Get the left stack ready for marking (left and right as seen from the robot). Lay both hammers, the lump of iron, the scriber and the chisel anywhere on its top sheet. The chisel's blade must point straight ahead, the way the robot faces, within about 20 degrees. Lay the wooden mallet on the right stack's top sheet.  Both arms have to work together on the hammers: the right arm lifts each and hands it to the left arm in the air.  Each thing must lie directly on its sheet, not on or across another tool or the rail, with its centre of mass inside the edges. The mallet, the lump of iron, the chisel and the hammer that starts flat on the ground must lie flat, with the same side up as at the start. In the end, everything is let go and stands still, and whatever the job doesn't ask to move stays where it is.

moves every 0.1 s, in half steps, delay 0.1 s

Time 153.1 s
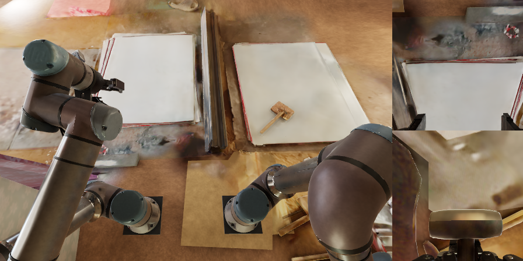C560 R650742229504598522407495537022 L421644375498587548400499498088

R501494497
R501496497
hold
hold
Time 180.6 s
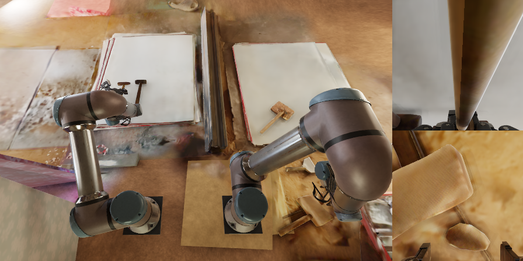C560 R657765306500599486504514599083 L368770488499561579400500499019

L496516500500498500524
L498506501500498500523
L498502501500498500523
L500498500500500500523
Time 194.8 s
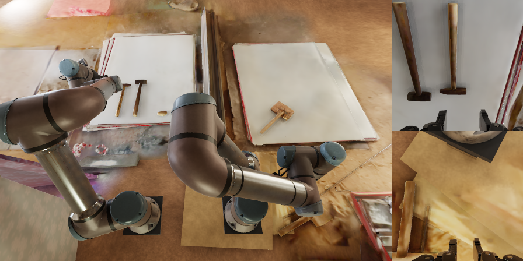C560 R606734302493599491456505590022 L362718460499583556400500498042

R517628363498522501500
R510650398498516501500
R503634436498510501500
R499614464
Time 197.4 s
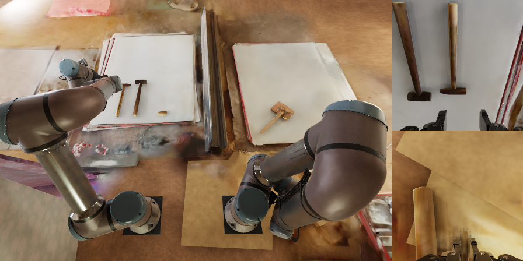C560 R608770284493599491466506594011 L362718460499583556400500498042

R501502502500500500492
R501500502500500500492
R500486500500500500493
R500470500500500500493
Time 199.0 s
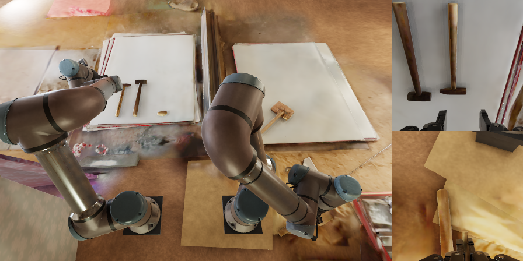C560 R611742284493599491466506594007 L362718460499583556400500498042

hold
hold
hold
hold
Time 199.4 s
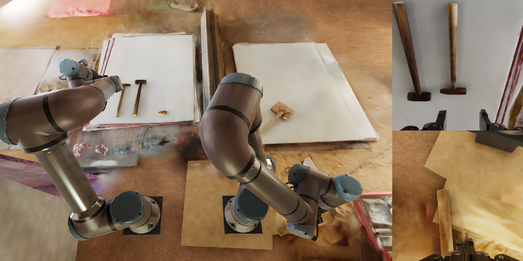C560 R611741284493599491466506594007 L362718460499583556400500498042

R498500513
R494498528500496500493
R484492569500490500493
R474488606502486499493
R455482647502478499493
R438476676502472499493
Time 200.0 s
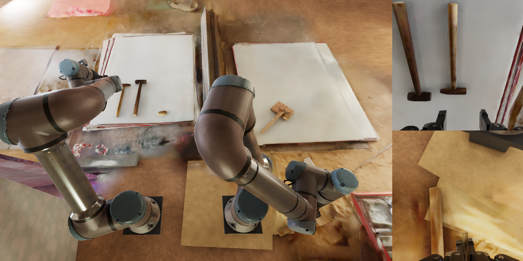C560 R610740291493599491463506593007 L362718460499583556400500498042

R418474694502468499493
R402474702502466499493
R383476700502464499493
R372478697504462498493
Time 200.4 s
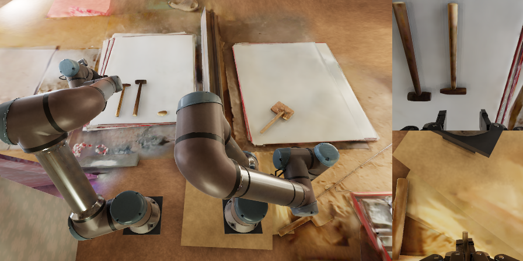C560 R602738313495599491452505587007 L362718460499583556400500498042

R357480689504462500493
R349482682504460500493
R338484674503460501493
R331486669502460499493
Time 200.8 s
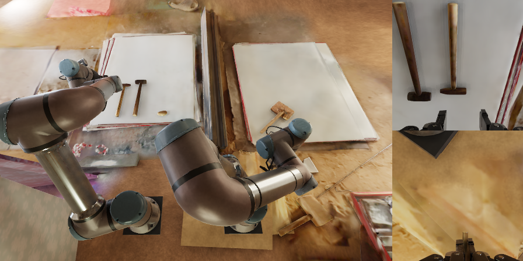C560 R586735337497600492438504578007 L362718460499583556400500498042

R324488661502460499493
R317490656502460499493
R312492650504460500493
R307492645504460500493
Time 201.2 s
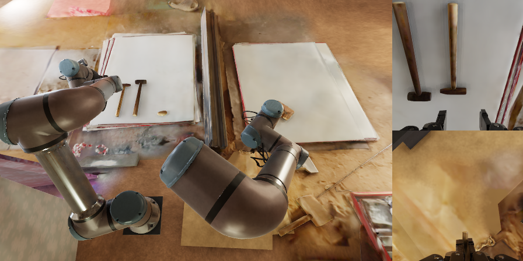C560 R566733357498600492426504567007 L362718460499583556400500498042

R304494638504460500493
R299494634503460501493
R296496628503460501493
R293498623503460501493
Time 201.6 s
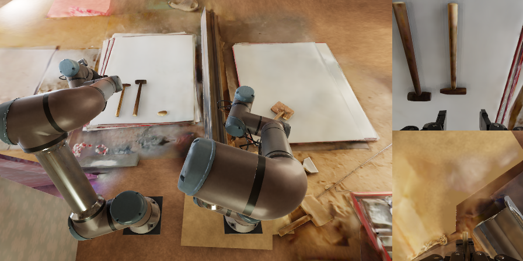C560 R543732374500600494416503554007 L362718460499583556400500498042

R290500620503460501493
R288500617504460500493
R286502613504460500493
R285504611504460500493
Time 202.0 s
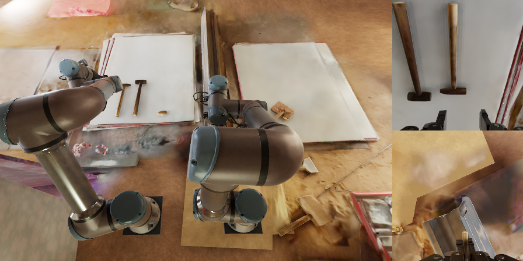C560 R519732389500600495408502539007 L362718460499583556400500498042

R286508609503460501493
R286512609503460501493
R285518607503460501493
R287522606503460501493
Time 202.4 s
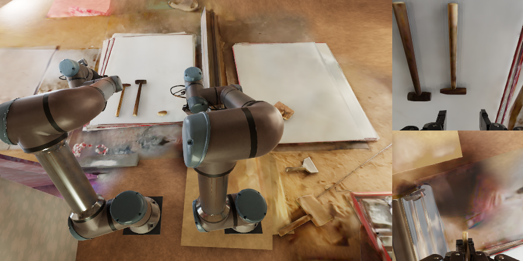C560 R490733405501600497402501520007 L362718460499583556400500498042

R287530606503462501493
R289536605503462501493
R290548604501462502493
R292560603501462502493
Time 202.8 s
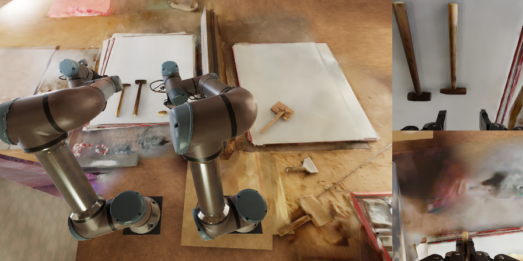C560 R468736416501600498400501506007 L362718460499583556400500498042

R301576599501462502493
R308590595501464502493
R330608584503468501493
R347620575503470501493
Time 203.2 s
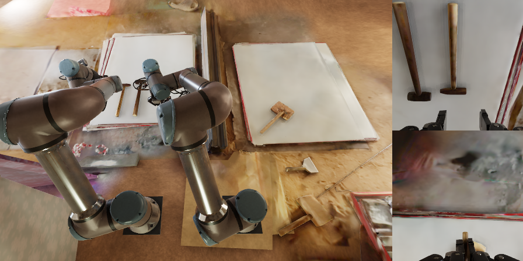C560 R444744429500600499400500491007 L362718460499583556400500498042

R379634558500476500493
R407644546500482500493
R437630530500488500493
R460614518500492500493
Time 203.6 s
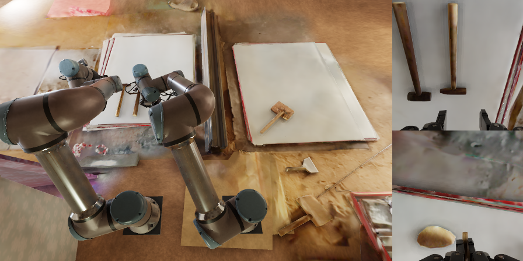C560 R429759437500600500402500480007 L362718460499583556400500498042

R476590510
R487570505
R492548502
R496532500
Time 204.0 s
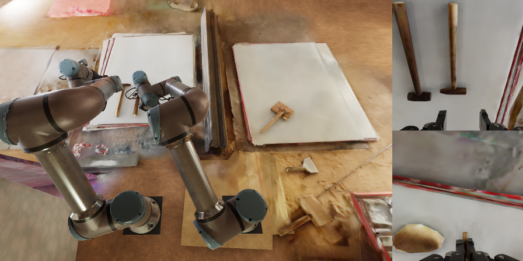C560 R425771439500600500402500478007 L362718460499583556400500498042

R497518499500500500524
R499510498500500500524
R499504498500500500524
R498502496500500500524
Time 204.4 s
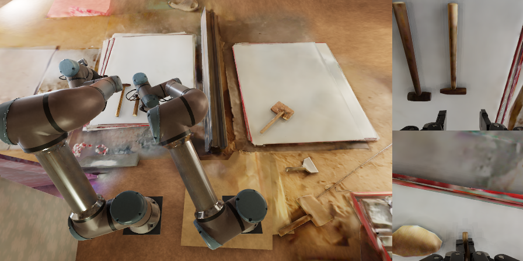C560 R425773439500600500402500478013 L362718460499583556400500498042

R498502496500500500512
hold
hold
hold
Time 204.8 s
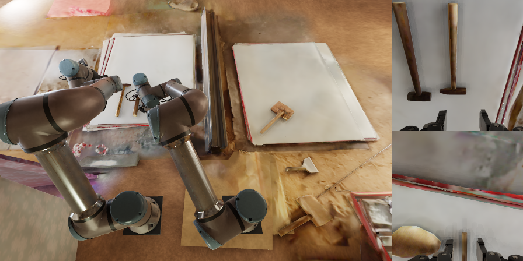C560 R425773439500600500403500478031 L362718460499583556400500498042

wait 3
R501484502
R501470502
R506426499
R511384499500502500500
R528346492500506500500
